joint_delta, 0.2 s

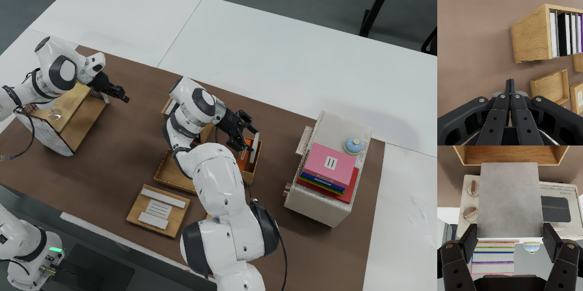R joints 29 25 5 -84 -45 81 -56, 586 -238 222, 8 -76 -65, 99 10 0, 74. L joints -19 -3 12 -121 -38 128 23, 591 292 202, 22 -50 -84, -14 -87 48, 1. Camera 5 -341 1189, 46 19 -87, 38 -93 0

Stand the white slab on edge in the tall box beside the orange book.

R496499501473503521514460 L500500500500500500500501
